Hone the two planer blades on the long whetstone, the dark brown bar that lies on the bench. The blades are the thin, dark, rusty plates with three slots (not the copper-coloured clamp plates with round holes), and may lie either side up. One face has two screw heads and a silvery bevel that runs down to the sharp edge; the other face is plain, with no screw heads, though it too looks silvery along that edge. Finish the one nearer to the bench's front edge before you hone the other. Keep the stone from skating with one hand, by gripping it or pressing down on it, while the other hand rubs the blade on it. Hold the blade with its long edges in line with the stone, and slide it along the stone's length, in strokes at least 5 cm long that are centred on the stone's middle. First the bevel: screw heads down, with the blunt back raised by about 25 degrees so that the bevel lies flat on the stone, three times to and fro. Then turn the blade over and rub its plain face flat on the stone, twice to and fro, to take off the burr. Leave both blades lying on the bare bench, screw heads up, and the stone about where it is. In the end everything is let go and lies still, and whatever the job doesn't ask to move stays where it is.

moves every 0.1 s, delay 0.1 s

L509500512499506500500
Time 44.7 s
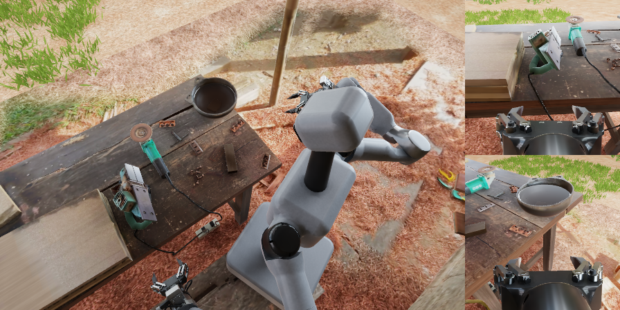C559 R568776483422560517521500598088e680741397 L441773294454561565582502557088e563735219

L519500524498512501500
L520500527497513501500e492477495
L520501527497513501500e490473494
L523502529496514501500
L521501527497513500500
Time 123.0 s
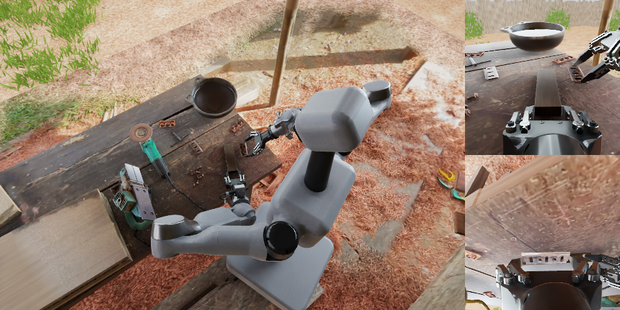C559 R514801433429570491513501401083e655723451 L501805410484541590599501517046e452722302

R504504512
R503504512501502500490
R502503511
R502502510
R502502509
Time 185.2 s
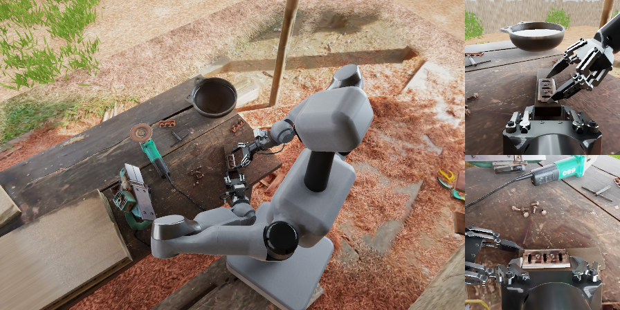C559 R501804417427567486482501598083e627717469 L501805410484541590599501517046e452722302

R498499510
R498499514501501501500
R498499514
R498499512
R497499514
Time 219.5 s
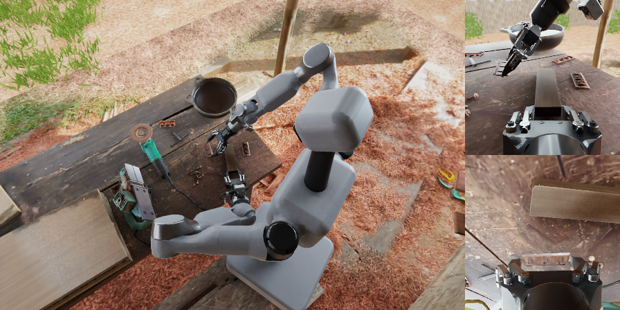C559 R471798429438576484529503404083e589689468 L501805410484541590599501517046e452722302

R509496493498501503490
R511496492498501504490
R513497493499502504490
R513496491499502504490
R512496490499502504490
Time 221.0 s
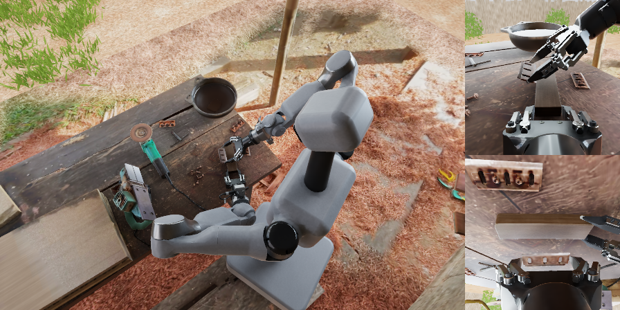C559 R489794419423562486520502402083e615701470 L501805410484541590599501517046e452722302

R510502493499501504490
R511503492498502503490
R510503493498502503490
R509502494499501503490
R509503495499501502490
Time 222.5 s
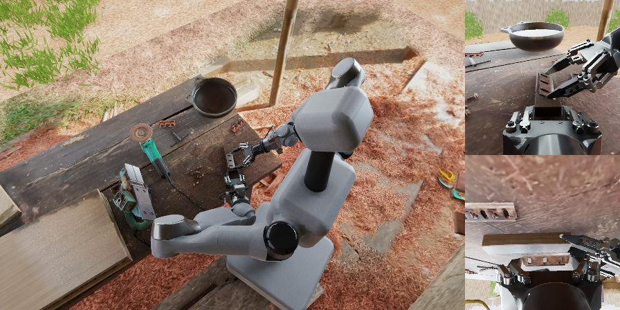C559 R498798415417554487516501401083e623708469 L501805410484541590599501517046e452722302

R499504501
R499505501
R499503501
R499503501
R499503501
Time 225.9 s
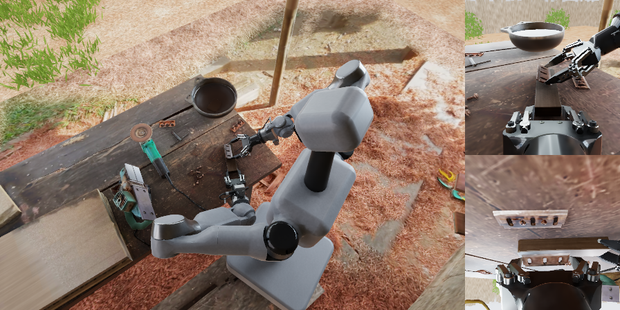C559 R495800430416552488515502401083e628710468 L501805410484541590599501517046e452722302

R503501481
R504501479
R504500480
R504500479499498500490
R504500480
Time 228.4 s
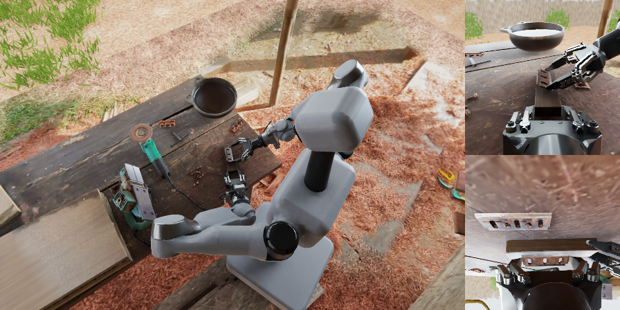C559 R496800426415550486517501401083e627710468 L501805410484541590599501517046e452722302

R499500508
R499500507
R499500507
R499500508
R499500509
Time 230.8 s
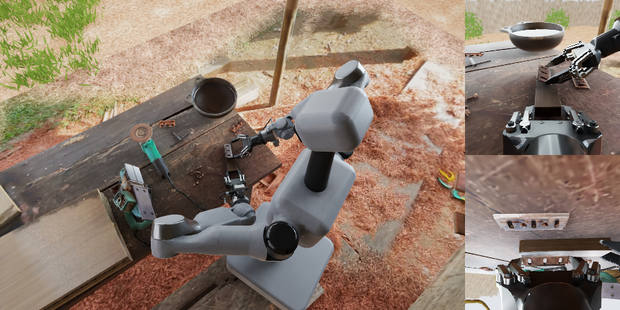C559 R495800430414549490513502401083e628710468 L501805410484541590599501517046e452722302

R504500478
R504500478
R503499479
R503499478499498501490
R504499479
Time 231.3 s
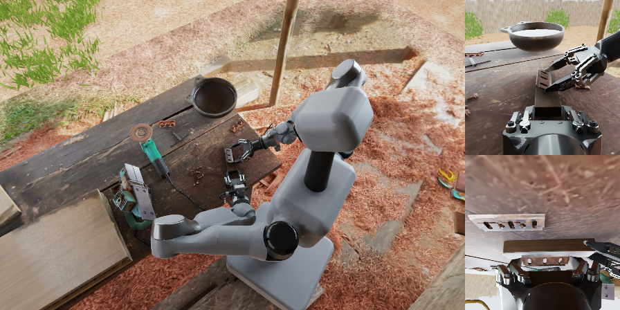C559 R496801423414549489514502401083e624710469 L501805410484541590599501517046e452722302

R504500480
R503499479
R503499478
R502499489
R501499500
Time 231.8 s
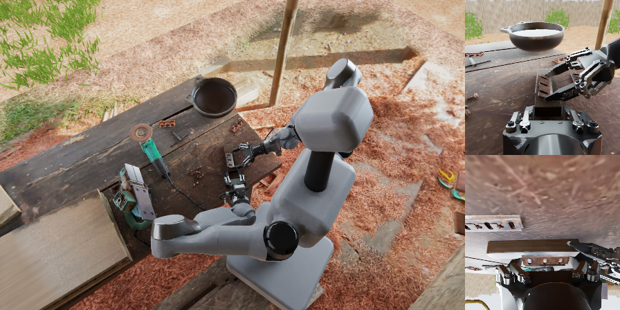C559 R497801416413548488515502401083e621710470 L501805410484541590599501517046e452722302

R499500510
R498500515500500501490
R498500516
R498500517
R497500516
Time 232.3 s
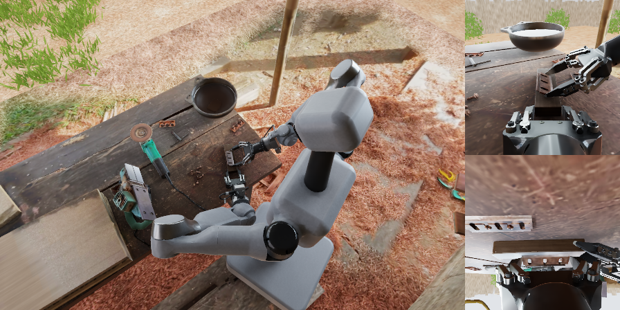C559 R497800420413548486516501401083e624710469 L501805410484541590599501517046e452722302

R497500516
R498499516500501501490
R498499516
R498500515
R497500515
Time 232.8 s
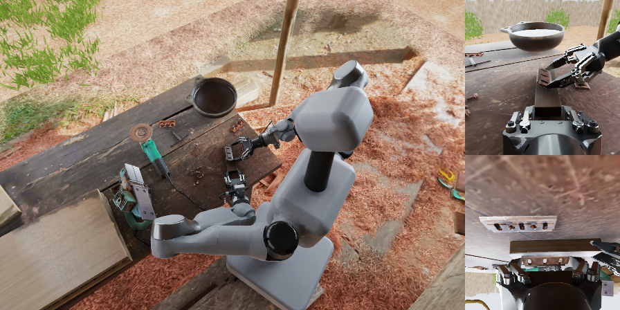C559 R495801428413547487516501401083e628711468 L501805410484541590599501517046e452722302

R499499505
R501499495
R502499487
R503499481499499501490
R503499478
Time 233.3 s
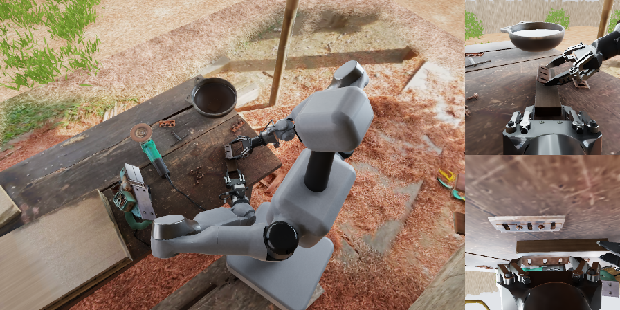C559 R495801429412547489514502401083e627711468 L501805410484541590599501517046e452722302

R503499479
R503499479
R503499479
R503499479
R504499479499498501490
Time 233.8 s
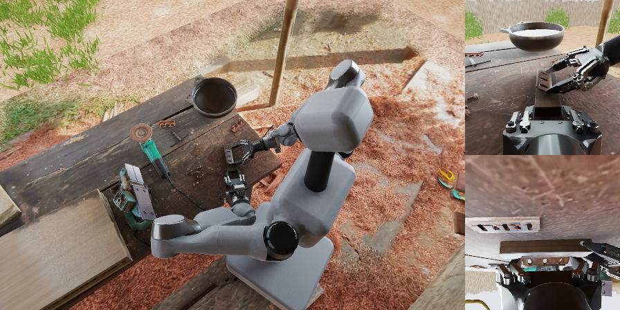C559 R496801421412546489514502401083e623711470 L501805410484541590599501517046e452722302

R504499479
R503500480
R502500490
R501500500
R499499510
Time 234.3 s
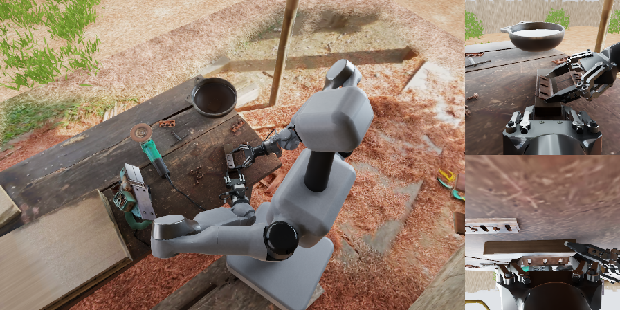C559 R497800416412545487515502401083e620711471 L501805410484541590599501517046e452722302

R498500514
R498500511
R499500509
R499499510500500501490
R498499511
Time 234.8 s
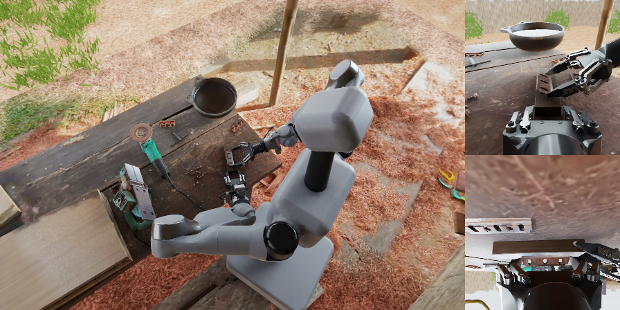C559 R497800420412545486516501401083e624711469 L501805410484541590599501517046e452722302

R498500510
R498500509
R499499509
R499499508
R499499507
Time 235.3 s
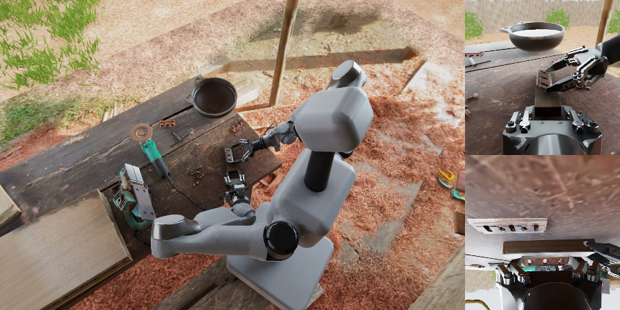C559 R496801425412545486516501401083e626711469 L501805410484541590599501517046e452722302

R499499506
R499499506
R499499505
R499499506
R499499505
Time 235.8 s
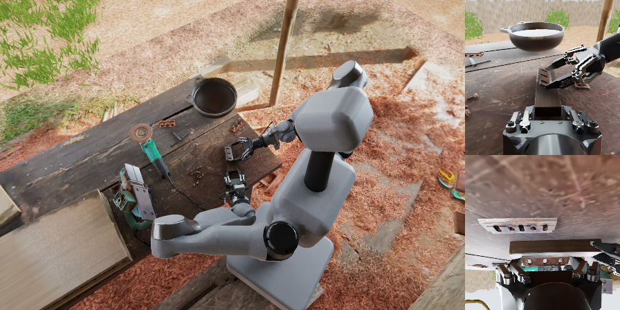C559 R495801427412545486516501401083e627711468 L501805410484541590599501517046e452722302

R499499505
R499499505
R499499506500501501490
R499499506
R499499505
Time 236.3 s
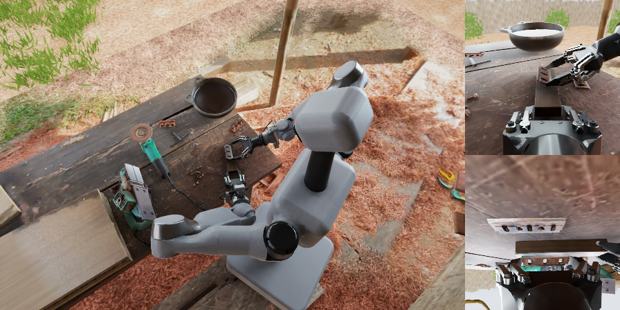C559 R495801429411545487515502401083e628711468 L501805410484541590599501517046e452722302

R499499504
R499499504
R500499502
R500499502
hold
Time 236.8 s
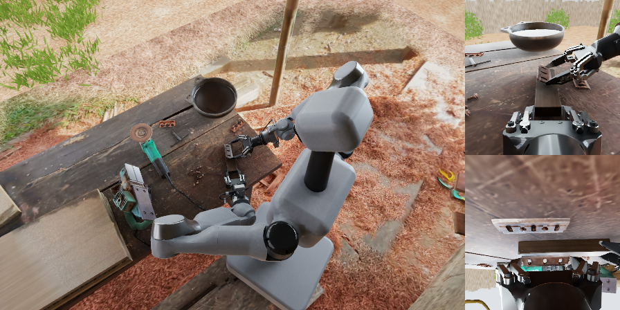C559 R495800430411544487515501401083e629712468 L501805410484541590599501517046e452722302

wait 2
R502495498498499501490
R505490495497498501490
R506486494496498501490
R505483492496497501490
R505484492496497501490
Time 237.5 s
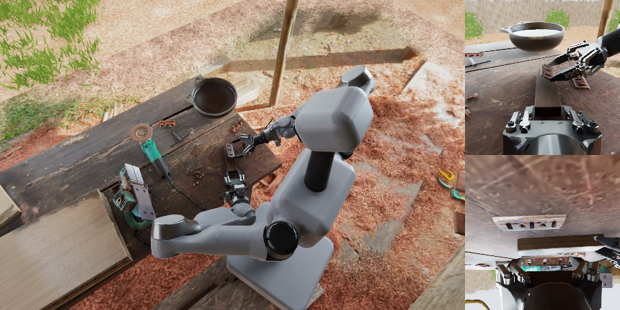C559 R498797429412544482518496402083e639717463 L501805410484541590599501517046e452722302

R505485491496498502490
R506486490495497502490
R507487489495496502490
R508487491495497502490
R507490492495498501490
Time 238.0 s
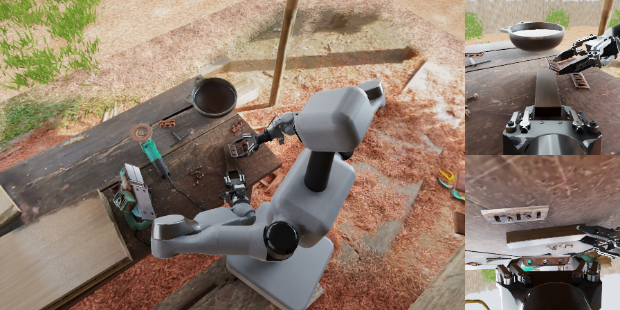C559 R502792425412541474523488403083e652728454 L501805410484541590599501517046e452722302

R507492491495497501490
R509492489495496501490
R510493490494497501490
R510493491494497501490
R508495493496497501490
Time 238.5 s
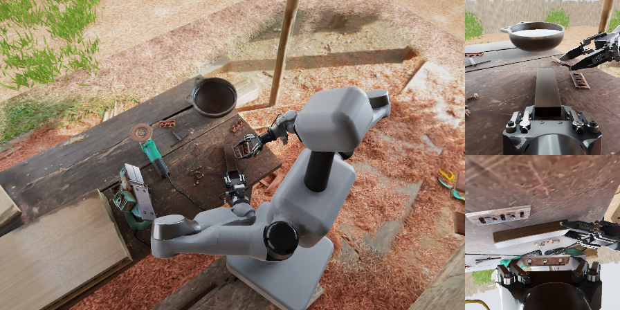C559 R507789421414537465528479406083e658733448 L501805410484541590599501517046e452722302

R504498497479506493490
R501499499462515485490
R500499500456518482490
R499498499456517482490
R499498498457516483490e498497503
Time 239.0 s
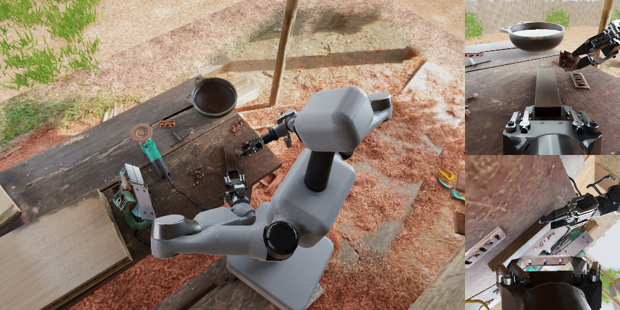C559 R508789421414537463500429429083e659734446 L501805410484541590599501517046e452722302

R500499499457517483490
R501501498457517482490
R500499498457517482490
R500498498457516482490
R500498497456516482490
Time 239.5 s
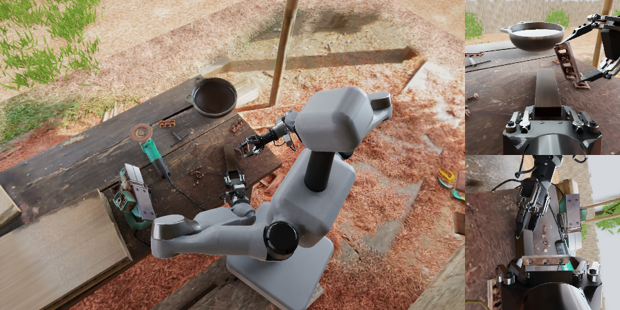C559 R508790422415536462459409507083e659733446 L501805410484541590599501517046e452722302

R500500498456517482490
R500501499457517482490
R500500499457517482490
R500500499457517482490
R504502494473507489490
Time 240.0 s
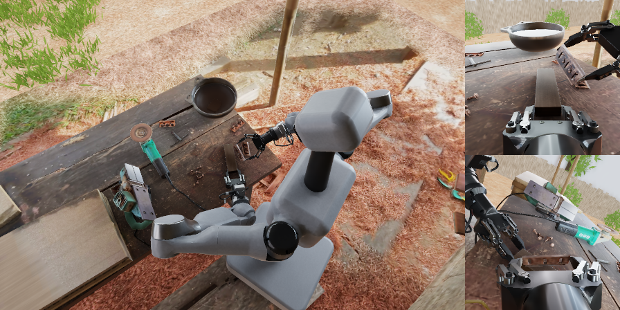C559 R508791422414533461451465580083e658731447 L501805410484541590599501517046e452722302

R508505490490498497490
R510508491495497499490
R510508491495497499490
R510507491494497500490
R510508492494497500490
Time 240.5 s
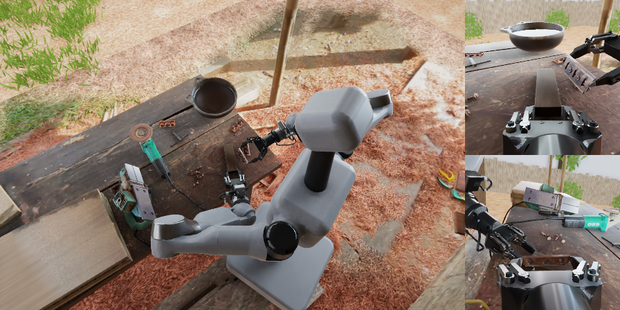C559 R513794417417531454448485584083e658731447 L501805410484541590599501517046e452722302

R507507493496497499490
R506506494497497499490
R507506493496497500490
R508507493496497500490
R507507493497497500490
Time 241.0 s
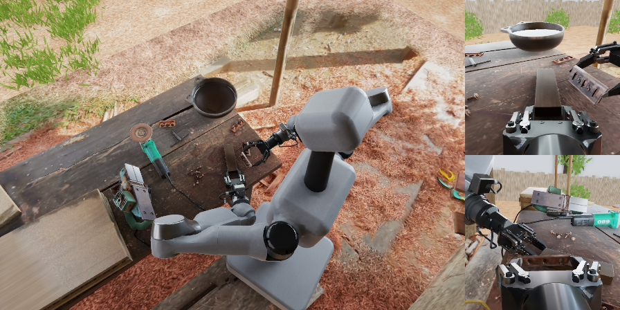C559 R517798414419527447444493582083e657729449 L501805410484541590599501517046e452722302

R506505494497498500490
R505504495497498500490
R504504495497498500490e492493508
R504503496498498500490
R504503496498498500490
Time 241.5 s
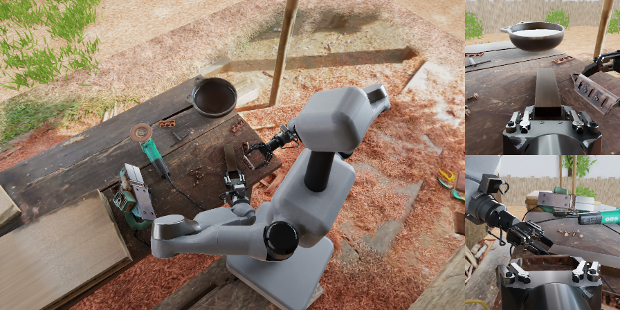C559 R520800411421524443441497581083e654727452 L501805410484541590599501517046e452722302

R504503496
R503503496498499500490
R502502496
R501503498
R500503499
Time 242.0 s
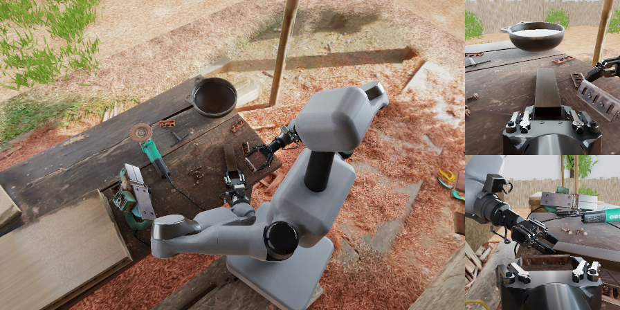C559 R521802410422523442440499580083e651726454 L501805410484541590599501517046e452722302

R500504500
R500504499
R499504499
R499502499
R500503500e502506498
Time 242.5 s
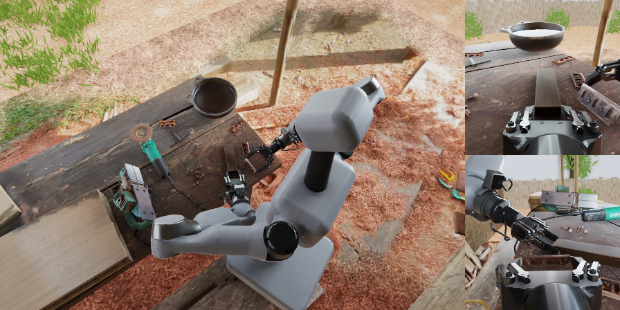C559 R521804410422523442440499580083e648724458 L501805410484541590599501517046e452722302

R500503500e509514492
R499503500
R499502500
Re505508496
Re503505497
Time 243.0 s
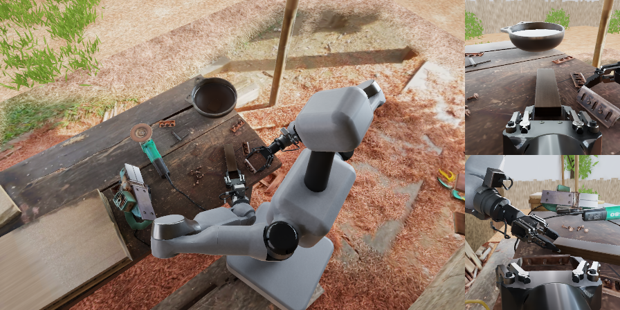C559 R521805410422522441440499580083e649727456 L501805410484541590599501517046e452722302

hold
hold
hold
R500501500500499499514
R500501500500499499506
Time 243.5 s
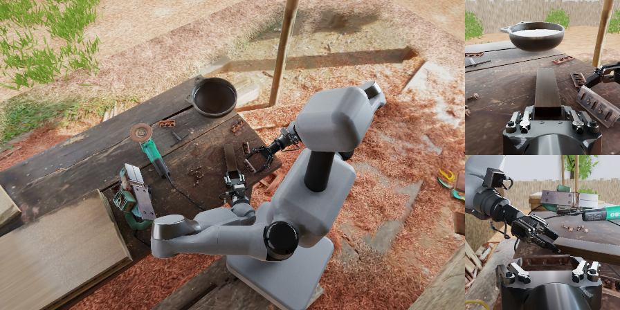C559 R521805410422522441439499579083e650728455 L501805410484541590599501517046e452722302

R500501500500500499505
hold
hold
R499498498
R499498498
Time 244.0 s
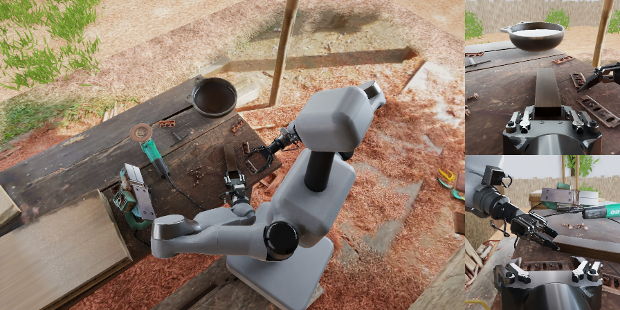C559 R521806410423523441439500580087e650727455 L501805410484541590599501517046e452722302

R501492500
R503487500
R503487498
R504490501503500495500
R504492503508500490500
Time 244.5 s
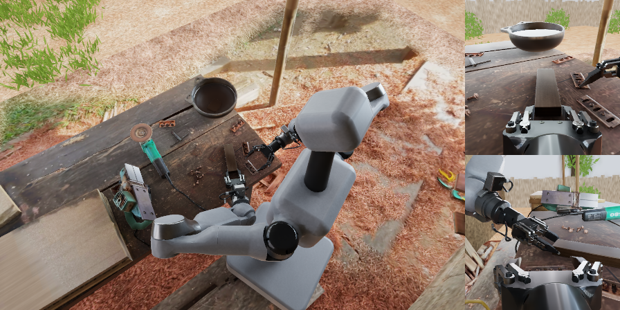C559 R523803411423526441439501579087e654727452 L501805410484541590599501517046e452722302

R503490502510500489500
R504490500509499489500
R504491500509499488500
R504493501509500488500
R504493501510499489500
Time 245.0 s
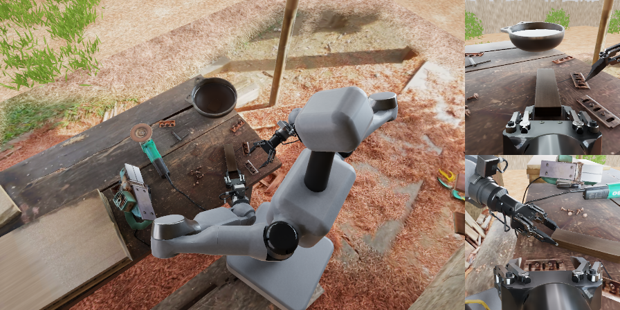C559 R526801414432552448440501580087e662730443 L501805410484541590599501517046e452722302

R505494501510499488500
R504495500509499488500
R503495500509499489500
R501496499506499494500
R498497497
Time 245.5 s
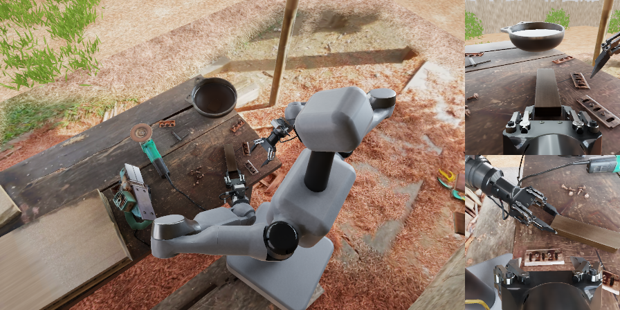C559 R529800416446573459440501580087e659729447 L501805410484541590599501517046e452722302

R498501497
R498503496e495492506
R498504496e495491507
R499504496
R498503497
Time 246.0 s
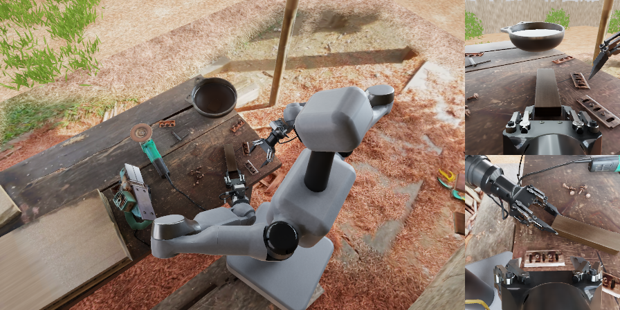C559 R528801415446573459440500580087e657726449 L501805410484541590599501517046e452722302

R498504497
R498504497
R498504498
R498504498
R499503498
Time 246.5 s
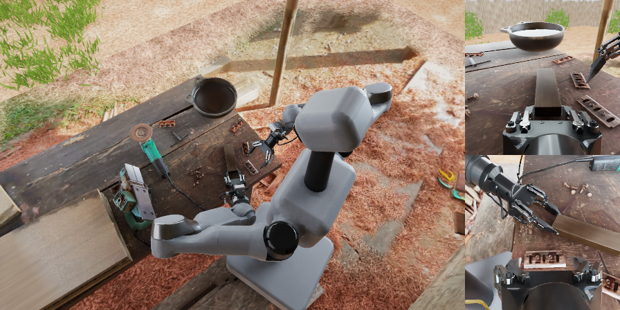C559 R527803414446573459440500580087e656725451 L501805410484541590599501517046e452722302

R499501498
hold
hold
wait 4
R499503499
R498505499
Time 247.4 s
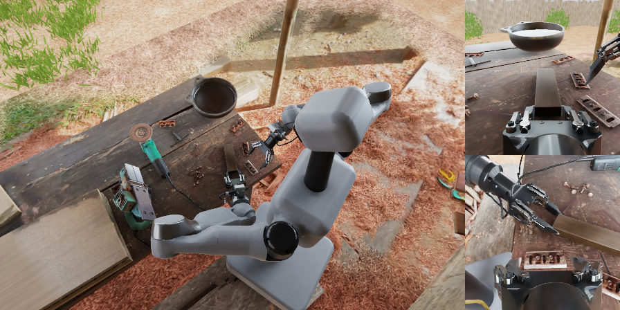C559 R526803414446573459440500580087e655725452 L501805410484541590599501517046e452722302

R499506498
R499505498500499500500
R499504498
R499505499
R499505499
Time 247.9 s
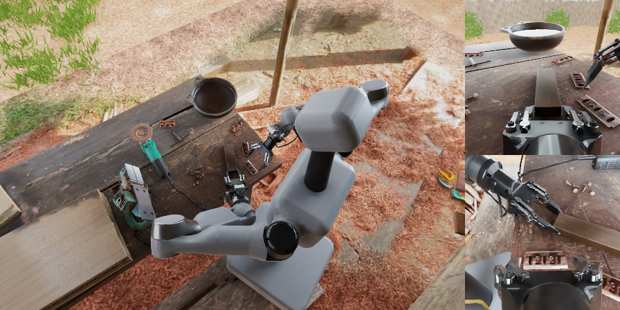C559 R525806413446573458439500579087e652724454 L501805410484541590599501517046e452722302

R499505498
R499503499
R499503498
R498504499
R499505498
